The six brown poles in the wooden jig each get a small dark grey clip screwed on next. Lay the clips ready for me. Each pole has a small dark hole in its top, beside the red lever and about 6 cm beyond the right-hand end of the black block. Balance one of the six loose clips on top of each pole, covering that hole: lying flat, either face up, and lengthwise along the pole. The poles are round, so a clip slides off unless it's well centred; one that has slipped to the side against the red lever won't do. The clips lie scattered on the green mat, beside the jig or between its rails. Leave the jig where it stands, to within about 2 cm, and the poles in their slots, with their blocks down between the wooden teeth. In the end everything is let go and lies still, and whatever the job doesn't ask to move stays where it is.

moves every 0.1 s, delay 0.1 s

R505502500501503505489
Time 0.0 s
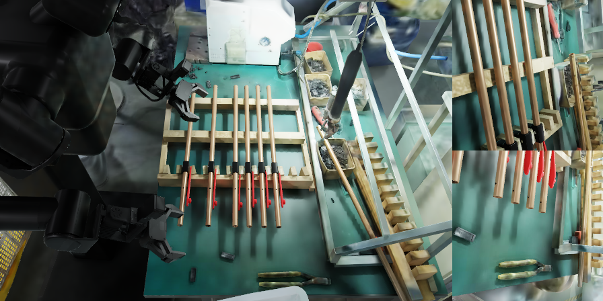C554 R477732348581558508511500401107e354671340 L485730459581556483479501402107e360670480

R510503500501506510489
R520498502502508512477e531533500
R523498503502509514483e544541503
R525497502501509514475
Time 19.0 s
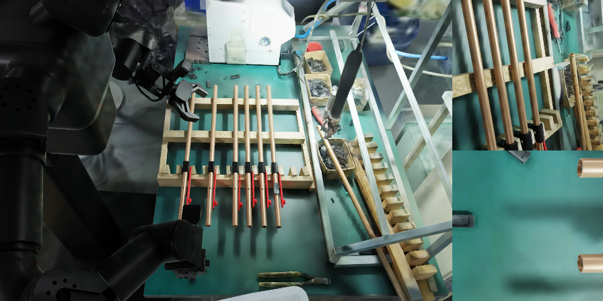C554 R478752333500599513600500496029e435641281 L485730459581556483479501402107e360670480

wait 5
R498509503
R498516505
R496513505
R498511503
R499511502
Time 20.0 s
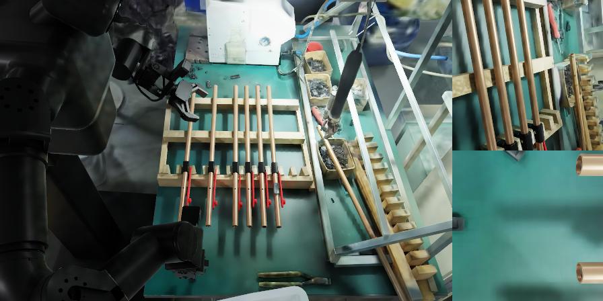C554 R478757334501599514600500496029e437643283 L485730459581556483479501402107e360670480

R499511502
R499509502
R499507502
R499507501
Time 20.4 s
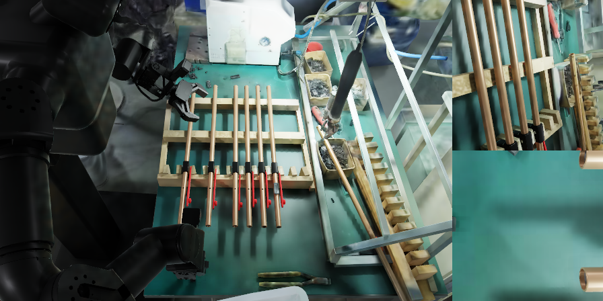C554 R478761335501599513600500496029e438645284 L485730459581556483479501402107e360670480

R500504501
R500504501500499500496
R500506501
R500505500
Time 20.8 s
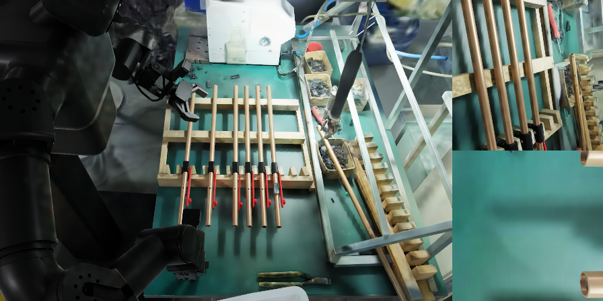C554 R478763335501599514600500497027e439646284 L485730459581556483479501402107e360670480

R500502500500500500483
R500500500500500500483
R500500501500500500489
hold
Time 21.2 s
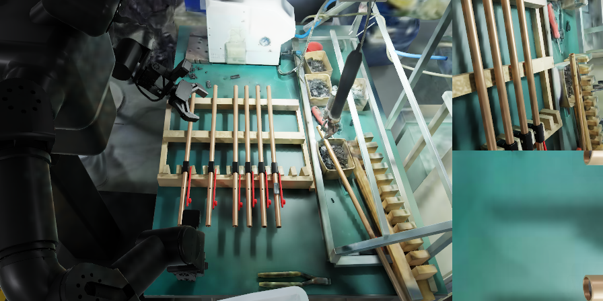C554 R478763335500599514600500497012e439646284 L485730459581556483479501402107e360670480

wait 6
R500489500500500500495
R500479500500500500506
R504464500
R507454501
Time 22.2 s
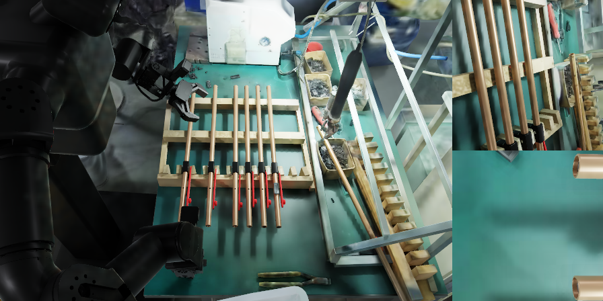C554 R476756336499599513600502497012e438644283 L485730459581556483479501402107e360670480

R513456507
R517463512
R520473518
R523480522
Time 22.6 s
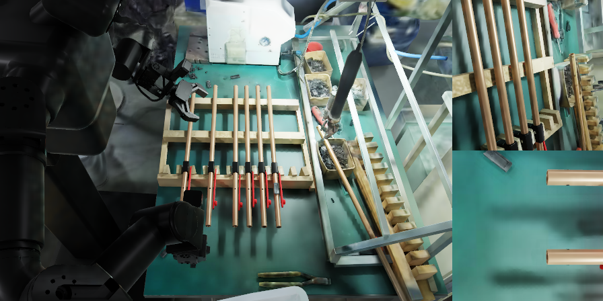C554 R481742340499599513600501496012e439640282 L485730459581556483479501402107e360670480

R525488525
R526493527e523513515
R526497526500499499500e523515517
R523500527
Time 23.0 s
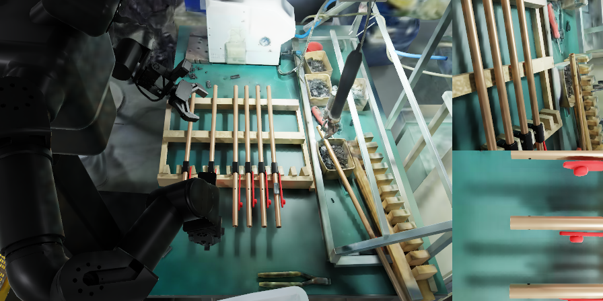C554 R491739351500599514600500497013e448643288 L485730459581556483479501402107e360670480

R523500525
R524499526
R525499526
R525498526
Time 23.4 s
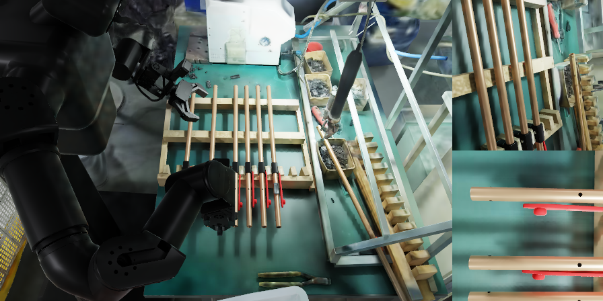C554 R499739362500599514600501498013e458647296 L485730459581556483479501402107e360670480

R525498525
R525499525
R526499525
R526498525
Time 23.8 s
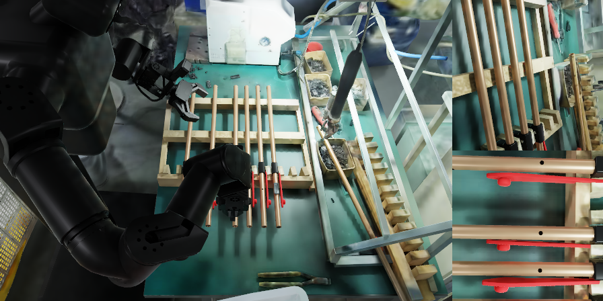C554 R508739372500599514600501498013e466650306 L485730459581556483479501402107e360670480

R525498525
R525498525500499499500
R525498526
R526499526e513506529
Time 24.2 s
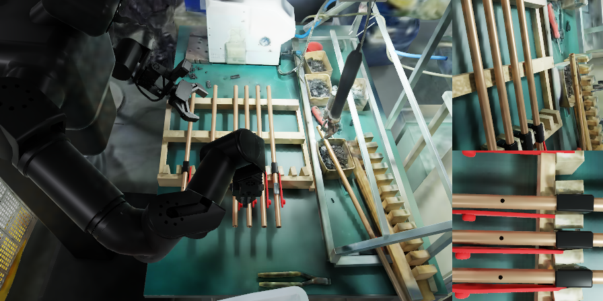C554 R517739383500599514600500498013e473651317 L485730459581556483479501402107e360670480

R524501524e511507530
R520503522
R515502515
R512504511
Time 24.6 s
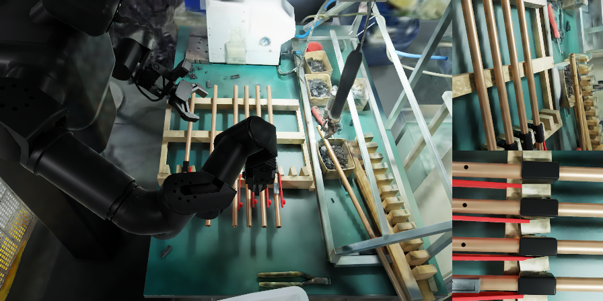C554 R525740392500599514600500499013e477653328 L485730459581556483479501402107e360670480

R511506509
R508507508
R506507505
R505506503
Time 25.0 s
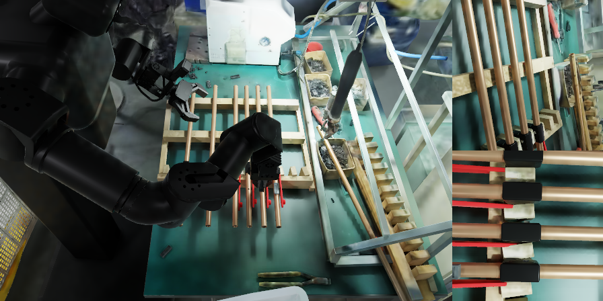C554 R528742396500599514600500499013e478654333 L485730459581556483479501402107e360670480

R503504501
R502504500
R501506499
R501508498
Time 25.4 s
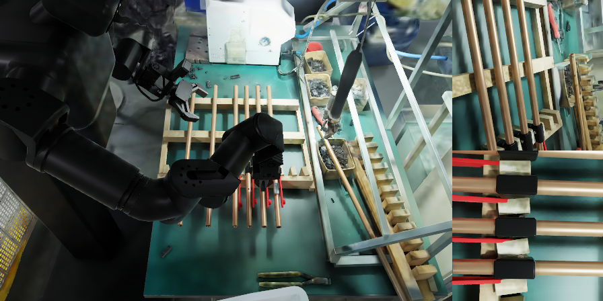C554 R529743396500599514600500499013e478655335 L485730459581556483479501402107e360670480

R501508498
R501505498
R500502499
hold
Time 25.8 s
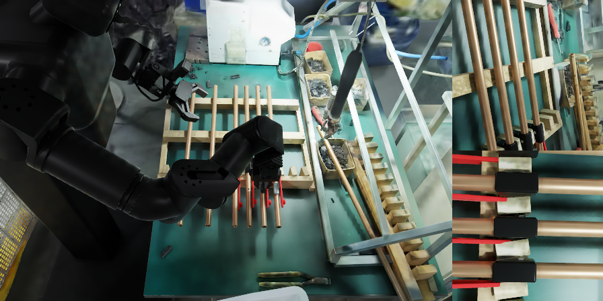C554 R529745396500599514600500498013e478656335 L485730459581556483479501402107e360670480

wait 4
R501502498
R502503498
R501502499
hold
hold
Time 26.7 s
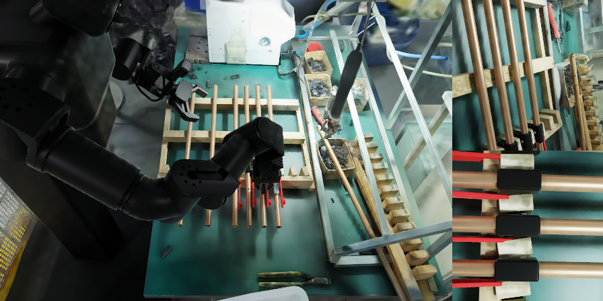C554 R529746396501599514600500499013e478656336 L485730459581556483479501402107e360670480

hold
hold
hold
hold
hold
hold
R499500500
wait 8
R501500500500500500514
R501500500500500500513
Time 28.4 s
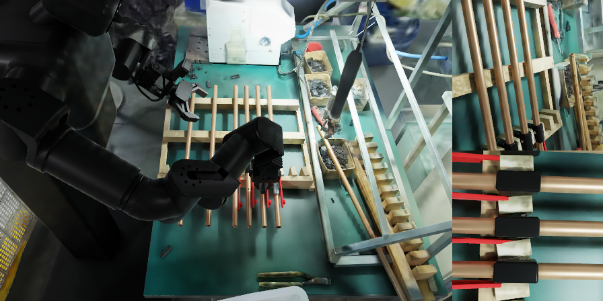C554 R529746396500599514600500499015e478656335 L485730459581556483479501402107e360670480

R500500500500500500510
hold
hold
hold
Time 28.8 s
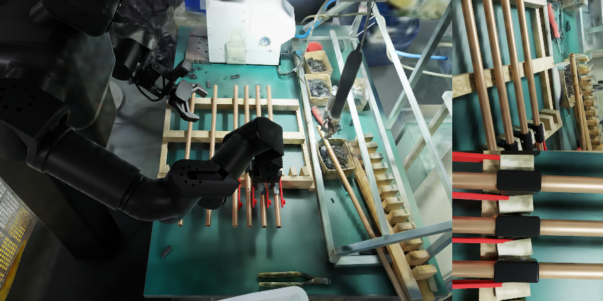C554 R529746396501599514600500498025e478656335 L485730459581556483479501402107e360670480

R500495500500500500505
R500490500500500500505
R495484495
R488480490
R480485485501503499500
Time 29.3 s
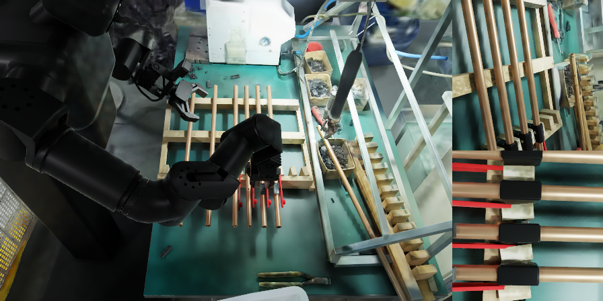C554 R526741394500599513600500499029e477655331 L485730459581556483479501402107e360670480

R476490483502505499500
R472496482503507500500
R471498482503509499500
R470499481503508499500
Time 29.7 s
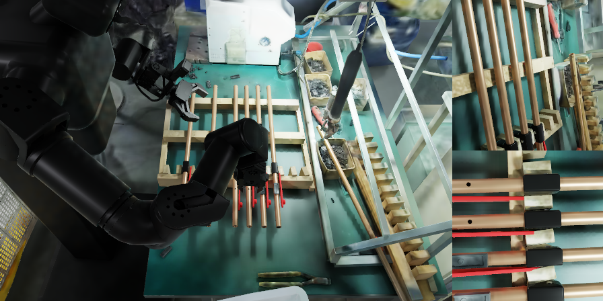C554 R516738387504599516599498488029e471656319 L485730459581556483479501402107e360670480

R469500482503506500500
R471501481502506500500
R471501482502507500500
R470500482502507500500
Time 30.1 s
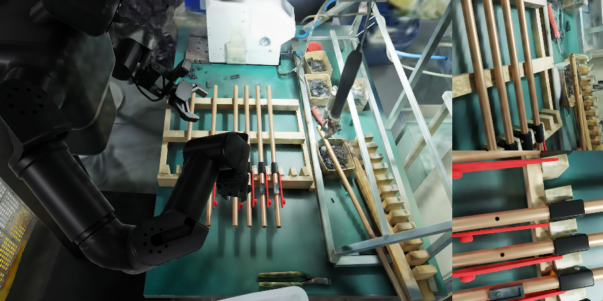C554 R505738380506598519598497479029e461661309 L485730459581556483479501402107e360670480

R469500482502506500500
R470500481502506500500
R470501481502506500500
R470501481502506500500
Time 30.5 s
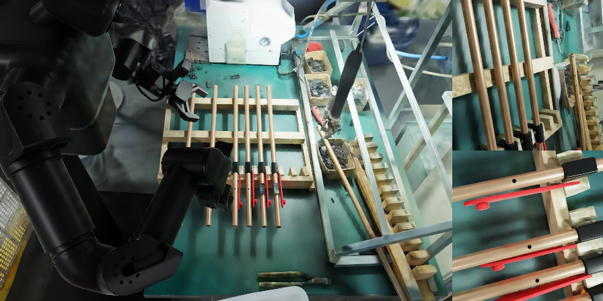C554 R493738372509597521596497471029e449664300 L485730459581556483479501402107e360670480

R469501481502506500500
R470501480502507500500
R469501480502507500500e468491479
R469501480502506500500e469486478
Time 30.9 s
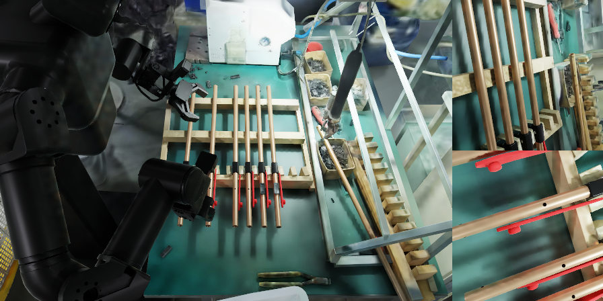C554 R481738365512597523593498462029e435664292 L485730459581556483479501402107e360670480

R472500479501506500500
R470501480501506500500
R470501480502506500500
R469502479502508500500
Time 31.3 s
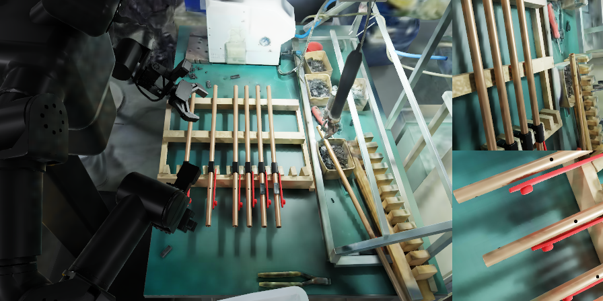C554 R470738358515596525589498455029e423656284 L485730459581556483479501402107e360670480

R469504479502510500500
R470511481502509501500
R473515482501507501500
R481512487500504501500
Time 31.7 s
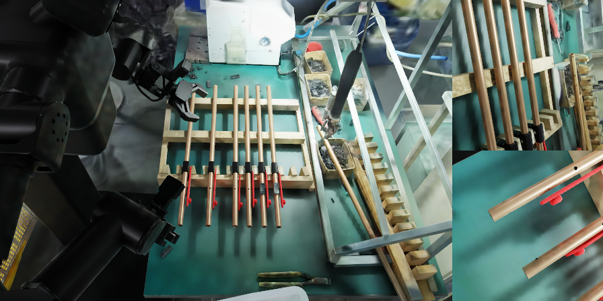C554 R461741351520594526583498444029e414646279 L485730459581556483479501402107e360670480

R486514491500503501500
R492516494501503500500
R491516494
R493513495500502501500
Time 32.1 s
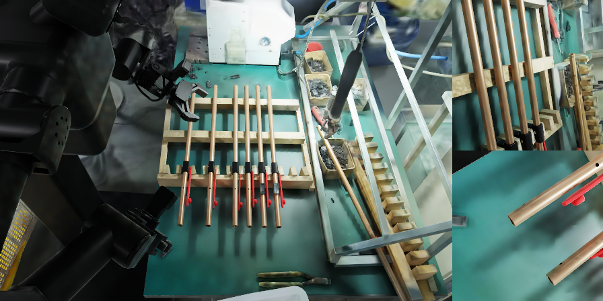C554 R457746349520594527581499441029e412643278 L485730459581556483479501402107e360670480

R495510497
R497509499500502500500
R498508500
R499508500501502500500
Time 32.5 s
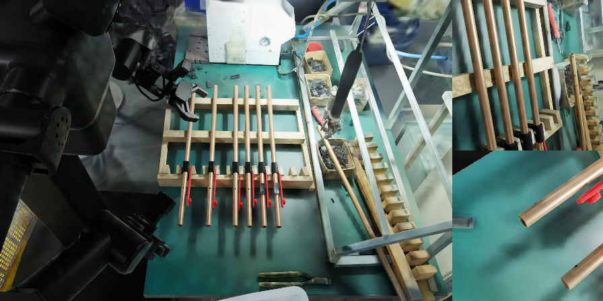C554 R456749348521594526579499439029e411644278 L485730459581556483479501402107e360670480

R499507500
R499508499
R499505500501501500500
R499503501
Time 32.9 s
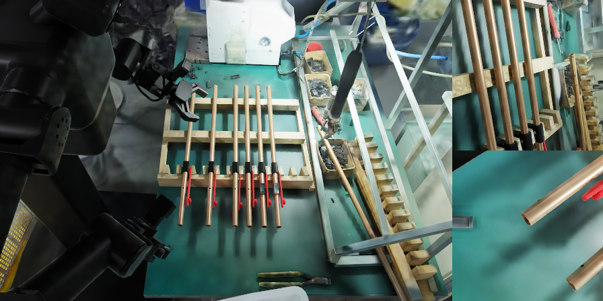C554 R456752348522594527578500438029e411645278 L485730459581556483479501402107e360670480

hold
hold
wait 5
R502508503
R504514506
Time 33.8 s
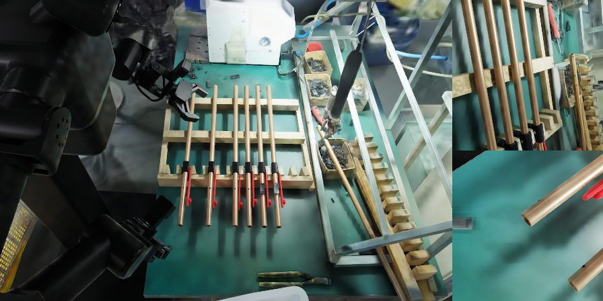C554 R456753348522594527578500438029e410647279 L485730459581556483479501402107e360670480

R503512506
R504509505
R503509504
R503509503
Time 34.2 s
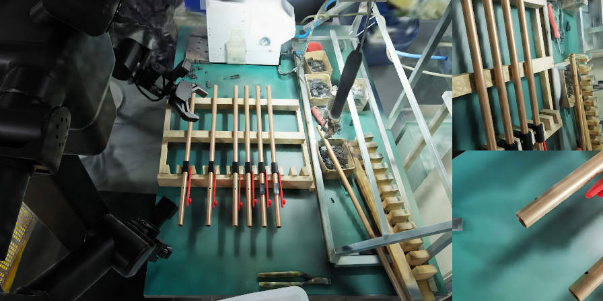C554 R457758350522594527578500437029e410653281 L485730459581556483479501402107e360670480

R503508502
R503507502
R502506502
R502506502499499500496
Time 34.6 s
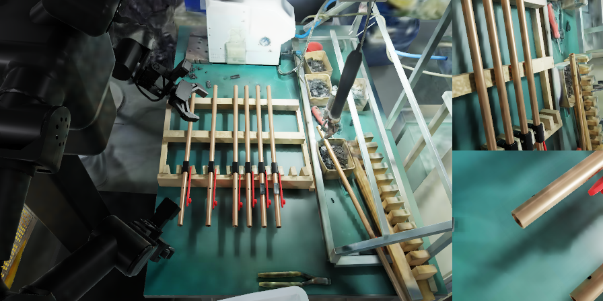C554 R458761351522594527578500437029e410656283 L485730459581556483479501402107e360670480

R502506502
R502503502
R501501500500500500483
R501500499500500500483
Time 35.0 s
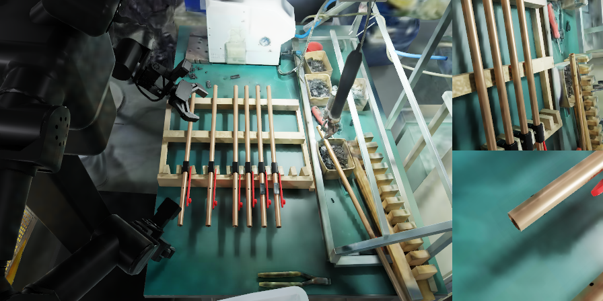C554 R458763352521594526578500438021e410658283 L485730459581556483479501402107e360670480

R501500499500500500489
hold
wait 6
R500489500500499500495
R500478500500498500506
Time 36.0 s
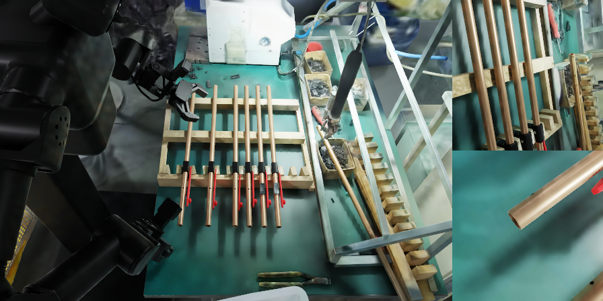C554 R457761352521594527579500438012e411656283 L485730459581556483479501402107e360670480

R504462503500496499500
R505453504500494499500
R511457511500494499500
R514465516500495499500
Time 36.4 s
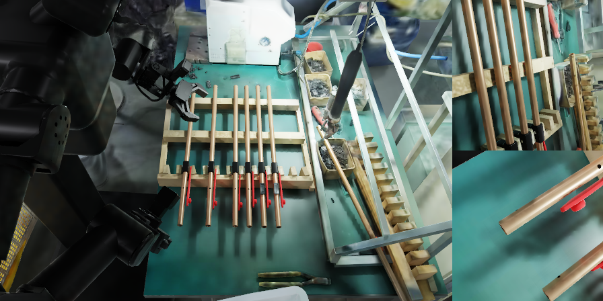C554 R458746353518594527583501444012e413651280 L485730459581556483479501402107e360670480

R519474525501490498500
R522481528501485498500
R523489532501487499500
R524493533501489499500
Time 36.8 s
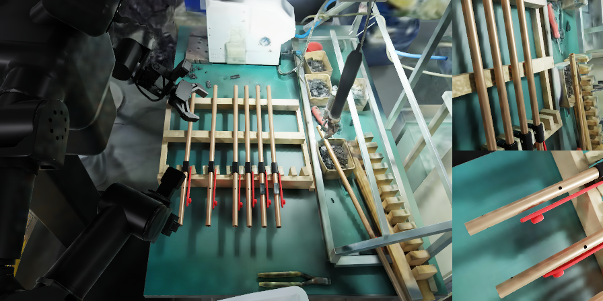C554 R465739363514594530591500458012e421657284 L485730459581556483479501402107e360670480

R523496534501489499500
R523498532500490499500
R522499532500490499500
R522498532500490499500
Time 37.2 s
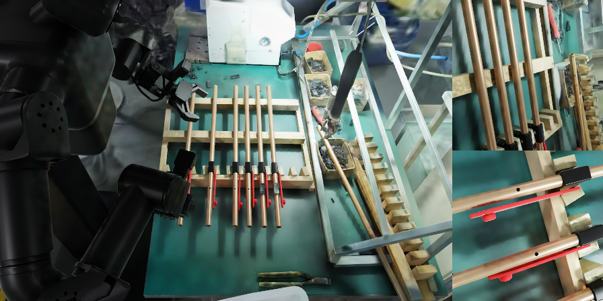C554 R474738375509594533596500471012e433665293 L485730459581556483479501402107e360670480

R522498531500490499500
R522499531500490499500
R521500529500487500500
R519501526500486500500
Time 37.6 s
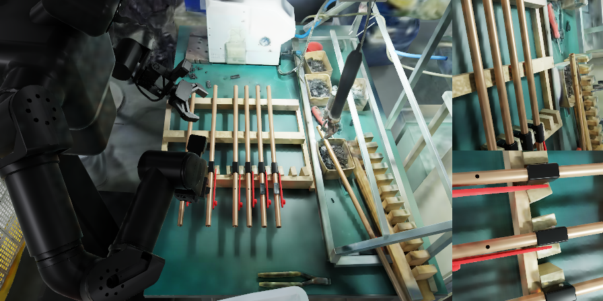C554 R481738388503594534599501487012e446667301 L485730459581556483479501402107e360670480

R515501517500490499500
R510504513500495499500
R508507512
R506507512500498500500
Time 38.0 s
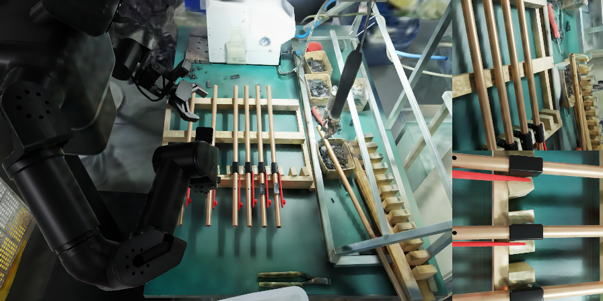C554 R487740393502594534600500496012e455665306 L485730459581556483479501402107e360670480

R505505510
R504504508
R502503506500499500500
R500504503
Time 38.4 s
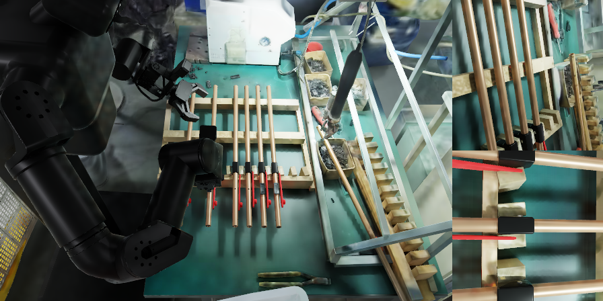C554 R488742396501594534600500497012e457666308 L485730459581556483479501402107e360670480

R500505502
R500507502500499500500
R499507502
R498505501
